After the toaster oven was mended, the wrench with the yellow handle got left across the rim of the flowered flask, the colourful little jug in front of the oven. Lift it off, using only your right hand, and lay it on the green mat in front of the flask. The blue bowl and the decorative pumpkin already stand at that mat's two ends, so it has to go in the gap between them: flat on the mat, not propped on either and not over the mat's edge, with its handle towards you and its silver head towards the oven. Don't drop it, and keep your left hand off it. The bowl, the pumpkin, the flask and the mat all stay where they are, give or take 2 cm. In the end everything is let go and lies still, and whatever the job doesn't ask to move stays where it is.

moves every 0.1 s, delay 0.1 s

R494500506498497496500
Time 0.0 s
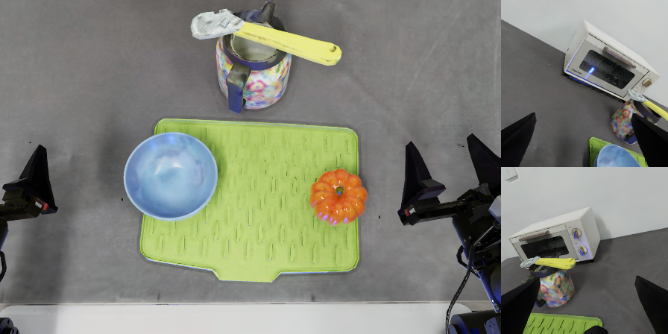C569 R561657320472506596592530525088 L432663318516516597586449495089

R488500512496495493500
R480497518495491488500
R476495522496490485500
R475495525495489483500
R476496525495489483500
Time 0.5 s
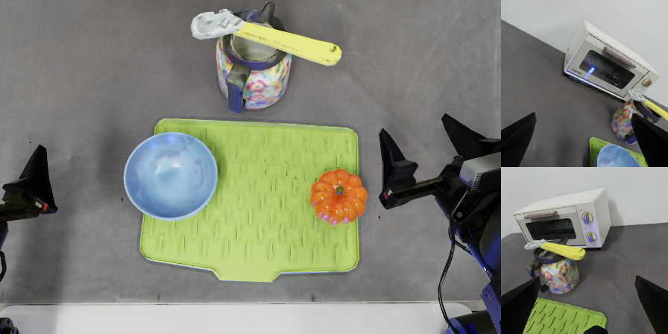C569 R554658325464519591592522532088 L432663318516516597586449495089

R476497524495489483500
R476498523494488483500
R476500523493488483500
R476502522493488483500
R476504520492488483500
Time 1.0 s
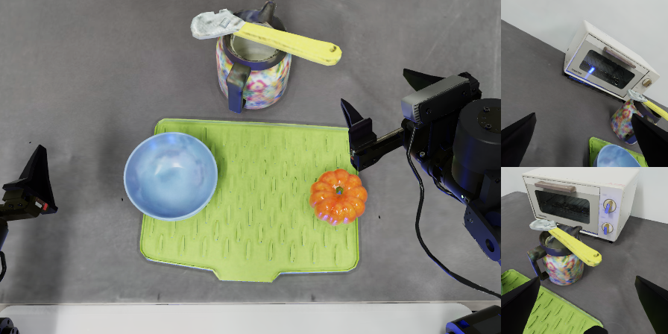C569 R541656338455540580587500549088 L432663318516516597586449495089

R477503520492488482500
R479504520492488482500
R480505520492488482500
R480506519492488482500
R480506518492488483500
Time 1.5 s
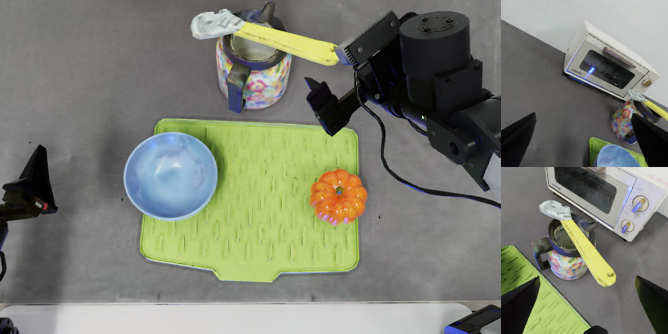C569 R531656347455559567576487563088 L432663318516516597586449495089

R481507517491488483500
R482506517491488482500
R483507516491487482500
R483508515490487482500
R485508513491488483500
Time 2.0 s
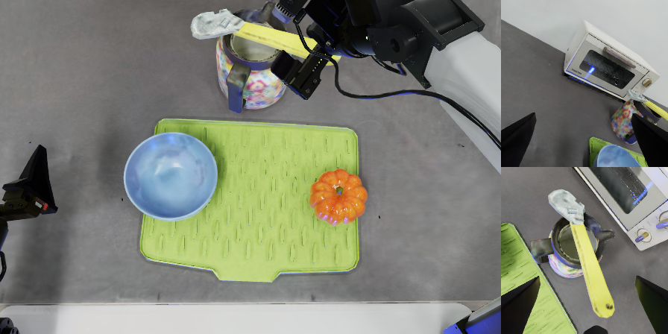C569 R519657358463579549556477580088 L432663318516516597586449495089

R488509510492490485500
R491509507493492487500
R493508506493493489500
R494507505494494491500
R496508504495495493500
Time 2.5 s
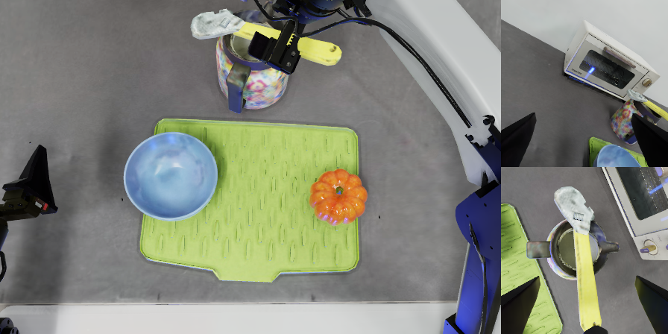C569 R513658364474589537540475588088 L432663318516516597586449495089

R496508503495496494500
R497507502496497495500
R497507501496497495500
R496507503496496494500
R496508503496496494500
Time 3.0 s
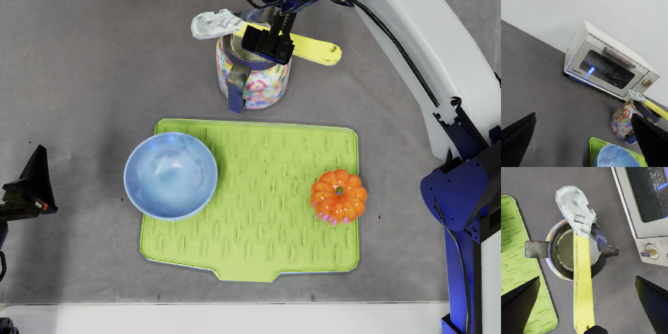C569 R511658366478592532533476591088 L432663318516516597586449495089

R499509500496498496500
R501507498497499498500
R500505499
R500505500
R500505500
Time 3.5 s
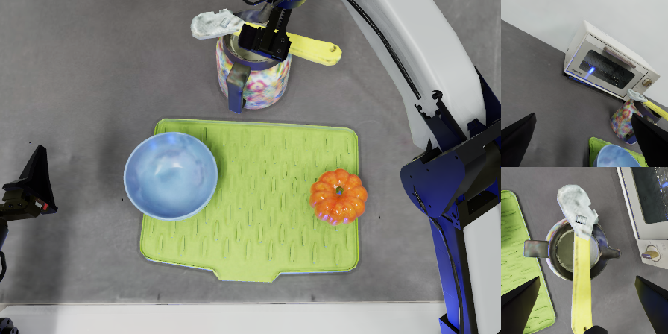C569 R510659366481594530530477592088 L432663318516516597586449495089

R500505500
R500504500
hold
hold
hold
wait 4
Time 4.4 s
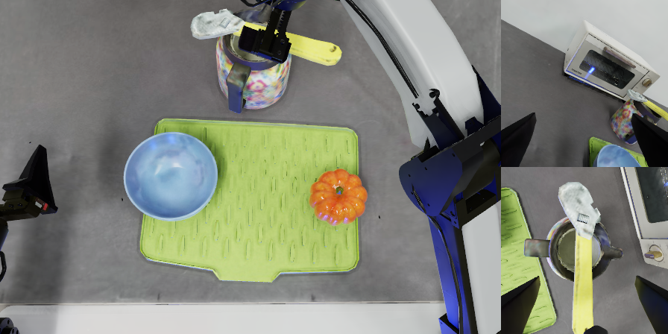C569 R510660366481594529530478593088 L432663318516516597586449495089

R498508502497501498460
R496517505494502497460
R496526504492503496468
R497525502493503496487
R498519502494503497495
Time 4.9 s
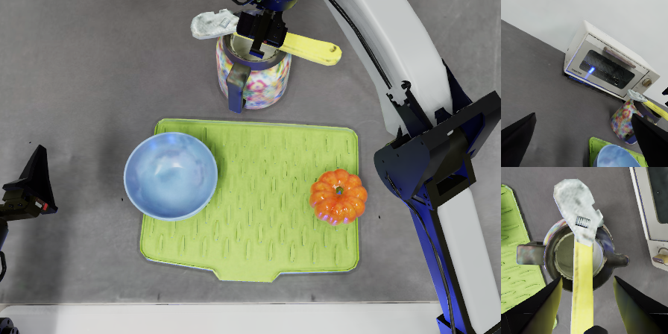C569 R509667369485596523530482594045 L432663318516516597586449495089

R499510500497502498500
R501510497497501498500
R500509499498501499500
R498508502
R498505502499501500500
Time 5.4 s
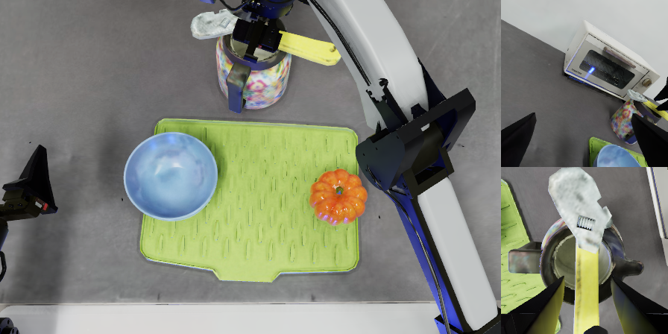C569 R508674369488598518531486594042 L432663318516516597586449495089

R499505501
R500507499
R500507500
R499502502
R499499501
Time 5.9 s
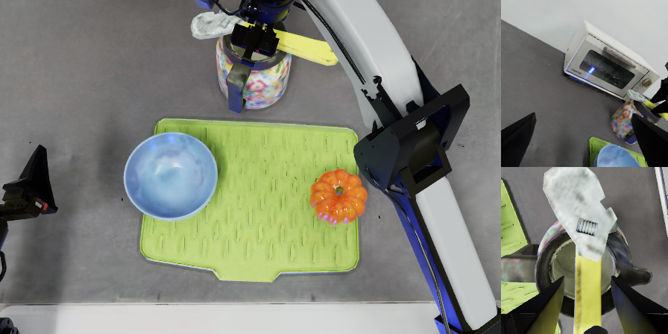C569 R508678370489598517531488594042 L432663318516516597586449495089

R499499501
hold
R500498500500501500460
R500498499500501500460
R501500498499501499472
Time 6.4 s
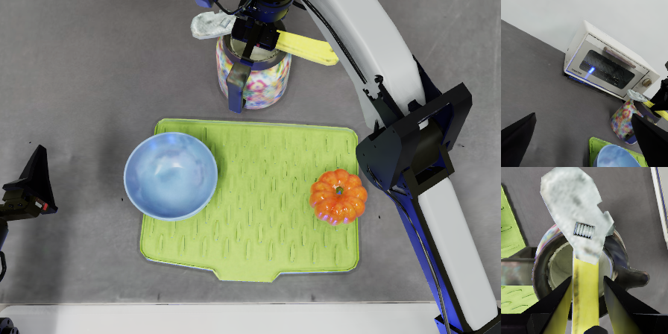C569 R507678370488598518531487594028 L432663318516516597586449495089

R501500499500501499477
R501500499500500499477
R501500499500500499477
hold
hold
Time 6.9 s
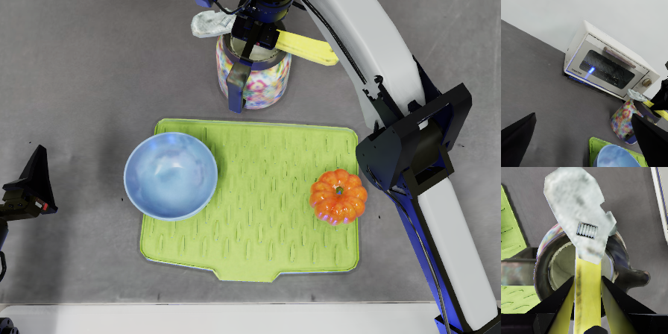C569 R507678370488598518532487594024 L432663318516516597586449495089

hold
hold
R501494498
R502488496
R502484491500506500490
R500483489500512501490
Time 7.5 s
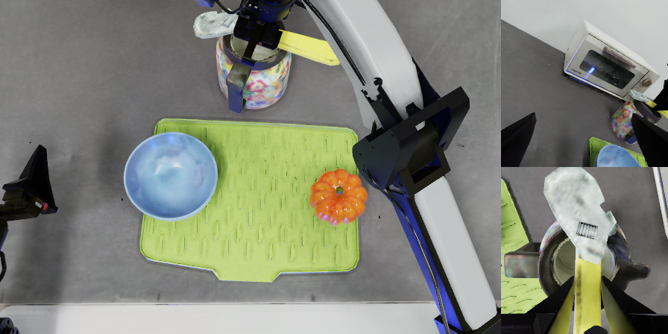C569 R508676369490598517533487594024 L432663318516516597586449495089

R500483485500518502490
R500482482501521503490
R498482481503522504490
R497485482504523504490
R498489479503523503490
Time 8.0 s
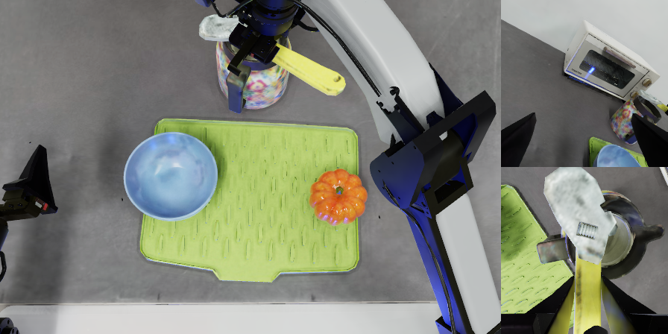C569 R509671360494599516554490583024 L432663318516516597586449495089

R499490477502524503490
R499492476502524503490
R499494475503524503490
R498497475503524503490
R498498476503524503490
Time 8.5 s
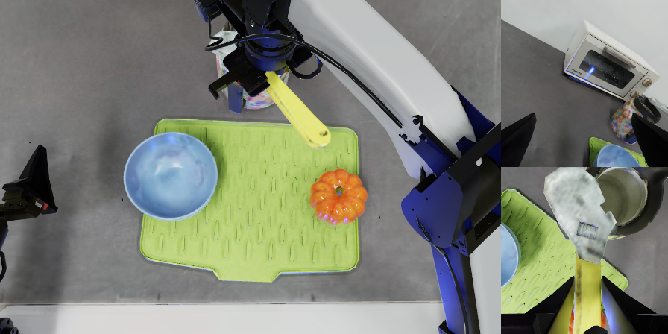C569 R510669345501599517582490557024 L432663318516516597586449495089

R499500477503524503490
R500502477503524503490
R500504479503524503490
R499506480503524503490
R499509482503524502490
